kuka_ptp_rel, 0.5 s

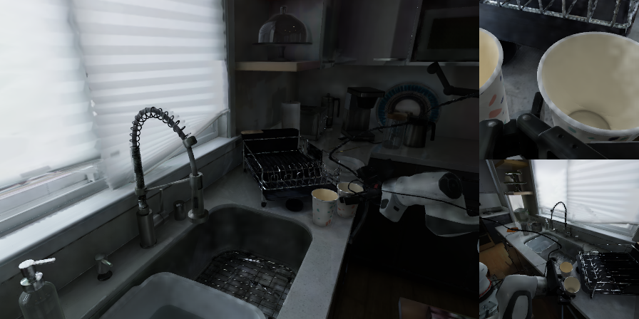R joints 26 -68 -99 -142 -146 161 -108, 444 347 73, 49 71 -50, 82 -57 0, 88. Camera -532 315 566, 84 41 -36, 44 -90 -1

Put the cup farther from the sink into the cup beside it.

PTP_REL {A1 -0.63, A2 0.73, A3 0.82, A4 -0.33, A5 1.02, A6 0.38, A7 -0.20}
GRIP(82.3)
